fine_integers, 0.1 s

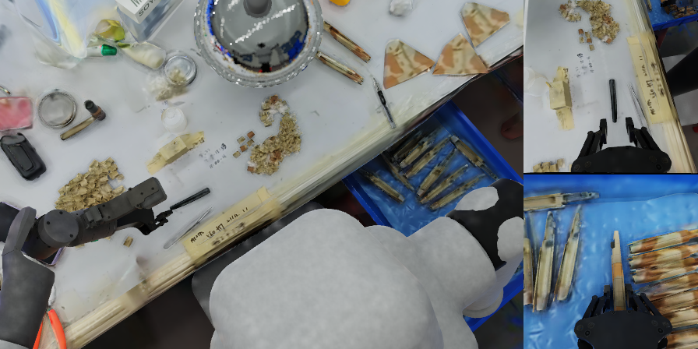R -87 -453 -285, 5 -68 -73, -100 -8 0, 22. L 322 121 75, -7 -62 -78, -99 12 0, 29. Camera 107 29 1121, 15 -10 -98, -55 -83 0
-8682,-45308,-28508,18585,-17178,7347,2152,32200,12144,7451,17108,-19201,5982,2889

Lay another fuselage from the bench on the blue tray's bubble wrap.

-8767,-45216,-28438,18622,-17159,7342,3125,32199,12143,7442,17117,-19198,5979,2948
